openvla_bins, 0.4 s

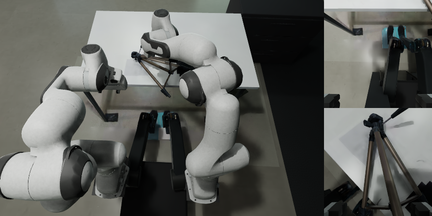R -24 -339 1143, -7 36 93, 71 -64 30, 66. L -268 -85 961, 0 49 87, 100 3 -1, 78. Camera 1116, 1 -46 -89

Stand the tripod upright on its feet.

107 114 156 131 120 112 225 128 128 128 128 128 128 255
